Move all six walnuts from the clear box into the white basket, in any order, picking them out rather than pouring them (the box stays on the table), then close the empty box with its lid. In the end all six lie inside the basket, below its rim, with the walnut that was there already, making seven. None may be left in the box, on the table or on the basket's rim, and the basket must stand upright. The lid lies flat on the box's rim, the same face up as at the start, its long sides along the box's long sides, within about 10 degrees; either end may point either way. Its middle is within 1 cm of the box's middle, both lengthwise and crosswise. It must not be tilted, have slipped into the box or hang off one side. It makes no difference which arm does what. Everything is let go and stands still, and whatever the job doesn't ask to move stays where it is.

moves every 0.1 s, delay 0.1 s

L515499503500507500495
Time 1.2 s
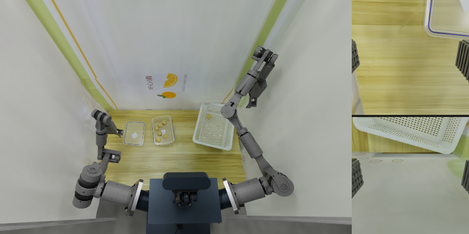C563 R597733396499600499498501600082e558696360 L394801367501600501600499504082e392780329

L530499505500514500500
L547498508500521500492
L560498510501527500495
L565497511501529500491e521489515
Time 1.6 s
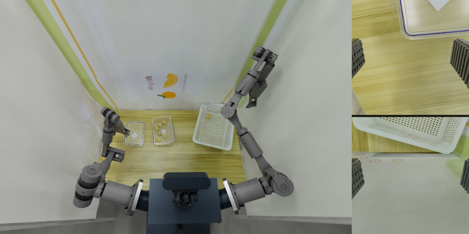C563 R597733396499600499498501600081e558696360 L412800371501600500596499474072e399778334

L566497511500529500494e518485518
L564497511500529501491
L565497511501529500494
L566497511501529500491
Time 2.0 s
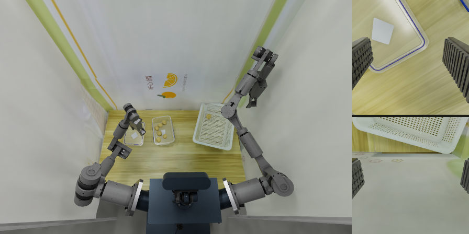C563 R597733396499600499498501600081e558696360 L437799376500600500579500439062e407772340

L566497511500529501495e525473522
L564496511500528500491e523469522
L560496511501527500495
L544497508501520501494
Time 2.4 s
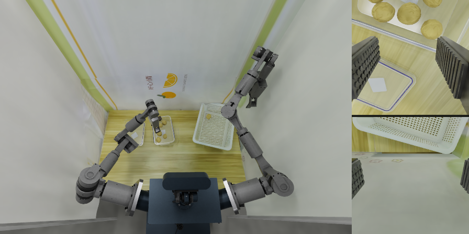C563 R597733396499600499498501600081e558696360 L465798382500600500545500411050e418761349

L532498505500514501500
L517499502500507500500e504487507
L505500499e495495504
hold
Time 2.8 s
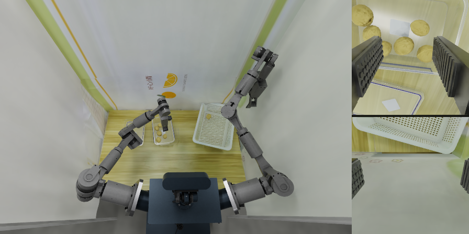C563 R597733396499600499498501600081e558696360 L477797385499600501529501404047e425754352

L501501498
L501501498
L501501498
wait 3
L501512497500505500500
L502525495500509500500
L502540491500514500500
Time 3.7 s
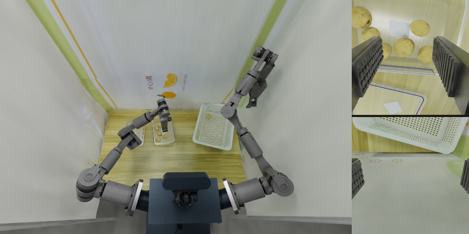C563 R597733396499600499498501600081e558696360 L477801384500600501524501403047e423755352

L503550488500518500500e483517491
L500546490499512501500e484511494
L497539496499505502500
L499529498
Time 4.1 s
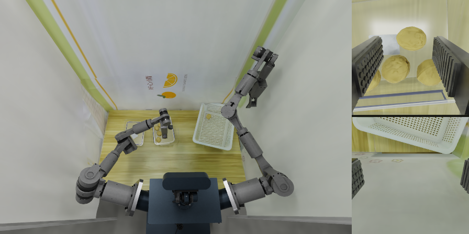C563 R597733396499600499498501600081e558696360 L479819380500600500505500400047e418761348

L498521498
L499517499e492501500
L500515499e492499502
L498508501501500500479
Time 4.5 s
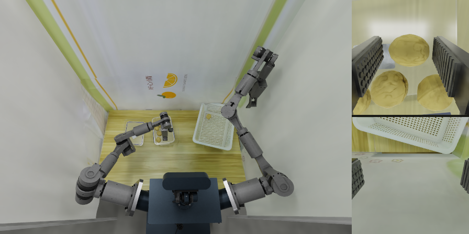C563 R597733396499600499498501600081e558696360 L479829379500600500504500400047e417764346

L499502500500500500479
L500501500500500500488
L500500500500500500489
L500500499500501500489
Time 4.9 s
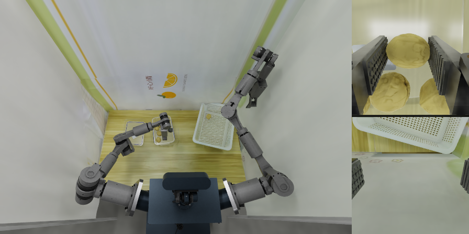C563 R597733396499600499498501600081e558696360 L479830380500600500504500400037e416763347

L500500500500501500489
L500491500
L500482500
L502471501
L504462501
